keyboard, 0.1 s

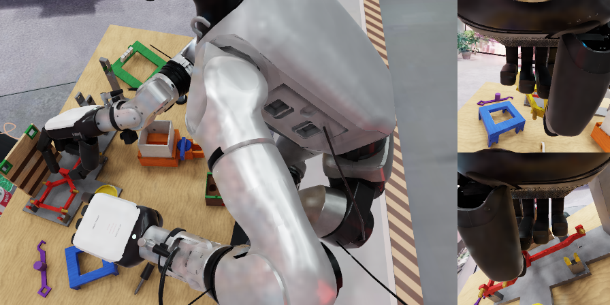R -348 641 315, -28 75 -60, -94 -10 33, 21, tips 6 93 209, -10 161 199, -14 79 131, -32 79 122, -51 87 115. L -197 588 201, 0 80 61, 89 28 -37, 58, tips -53 -79 191, -71 -190 183, -50 -79 119, -66 -78 108, -83 -83 96. Camera 879, 0 87 49, 100 0 0

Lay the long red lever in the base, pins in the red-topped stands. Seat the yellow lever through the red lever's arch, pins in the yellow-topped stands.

R> x21 L> x21
